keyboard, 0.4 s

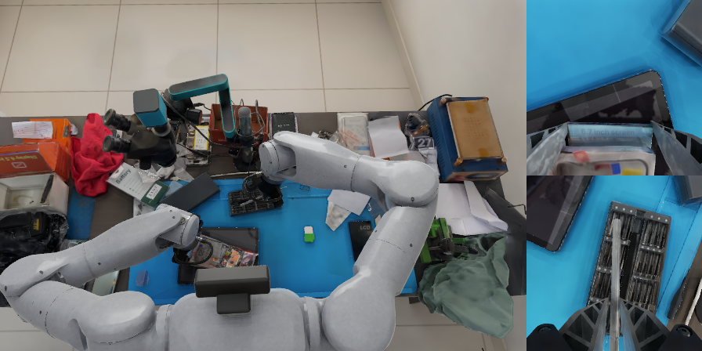R 3 1127 381, -19 98 -8, -39 0 92, 8. L -199 1170 242, 0 100 0, 33 0 95, 75. Camera 1192, 0 93 37, 100 0 0

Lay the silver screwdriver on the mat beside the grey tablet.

R> x8 L> z8
